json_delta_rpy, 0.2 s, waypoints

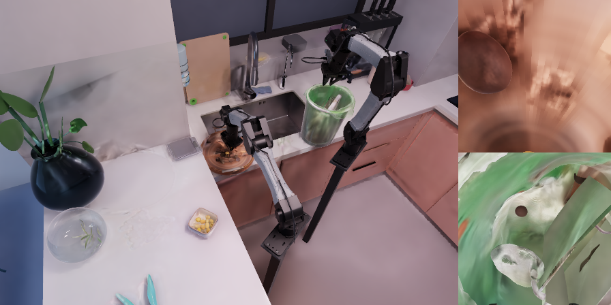R 236 -387 196, 17 -10 -98, -74 -67 -6, 29. L 481 2 -105, 9 -4 -100, -98 19 -9, 12. Camera -139 727 969, 43 -49 -76, -75 -66 0

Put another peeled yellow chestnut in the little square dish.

{"right": {"position": {"x": 0.0, "y": 0.0, "z": 0.2}, "grip": 0.29}, "left": {"position": {"x": -2.5, "y": 16.6, "z": 40.3}, "rotation": {"roll": -0.9, "pitch": -1.4, "yaw": 5.0}, "grip": 0.08}}
